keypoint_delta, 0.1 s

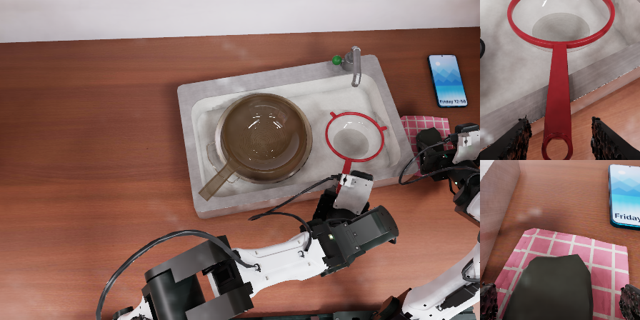R 459 866 396, -18 43 88, 98 0 20, 79. L 213 818 255, 26 61 75, 95 0 -32, 38. Camera 909, -1 93 38, 100 1 0

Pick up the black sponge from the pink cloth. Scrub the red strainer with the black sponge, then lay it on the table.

R495506506508501502500502497 L499510502494502502502501499
